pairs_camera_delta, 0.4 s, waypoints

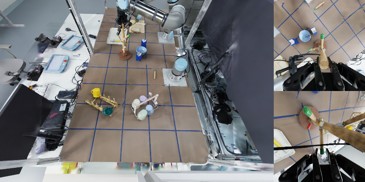R -213 -650 1230, -50 74 46, -6 49 -87, 34. L -145 -651 1093, -3 51 86, -65 64 -40, 35. Camera 1015, 3 -49 -87

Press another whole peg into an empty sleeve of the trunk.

R: position x=+39 y=-76 z=-71 grip=-1 | L: rotation rx=+0.0 ry=-0.1 rz=+0.0 grip=-35
